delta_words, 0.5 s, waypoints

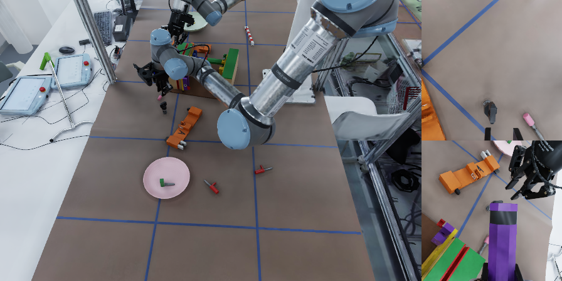R -201 782 1111, -31 79 -52, -82 -50 -27, 31. L -236 870 903, -15 98 10, -67 -18 72, 30. Camera 1026, 0 82 58, 100 0 0

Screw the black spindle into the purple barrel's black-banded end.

R down 1 away 13 tipnear 1 ccw 6 tipleft 4 close 31 L left 4 down 11 near 1 tipnear 4 cw 3 tipright 5 open 1
